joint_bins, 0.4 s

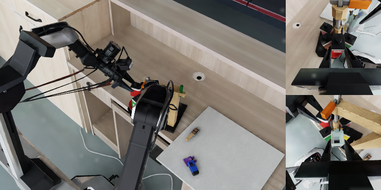R joints 23 126 -54 -39 21 -18, 432 -89 180, 51 63 -58, 76 -65 -4, 34. L joints -24 138 -82 -17 -34 31, 458 30 167, 29 -76 -58, -93 -37 2, 34. Camera -151 -547 1073, 50 43 -75, 65 -76 0

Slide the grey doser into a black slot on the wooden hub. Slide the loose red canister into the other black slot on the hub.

128 128 127 128 128 128 0 128 130 130 124 128 128 0
